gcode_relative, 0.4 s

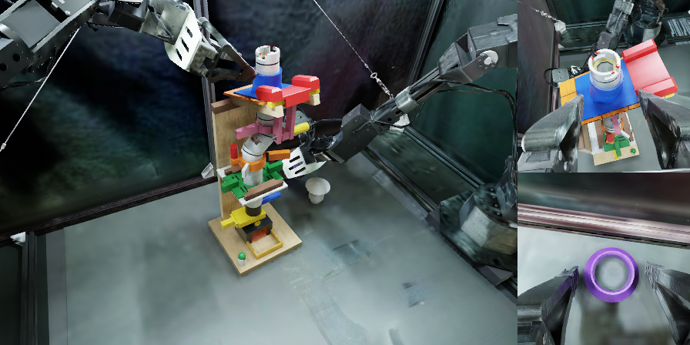R 375 -179 17, 69 13 -71, 19 -98 1, 67. L 231 2 400, -5 -86 -50, -100 6 0, 57. Camera -225 189 633, 67 -32 -67, -42 -91 1

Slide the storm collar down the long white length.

T1 G91 G1 X0.0 Y-0.3 Z-0.4 A0.0 B0.0 C0.0 S63.8
T2 G91 G1 X0.0 Y0.0 Z0.0 A0.0 B0.0 C0.0 S58.0
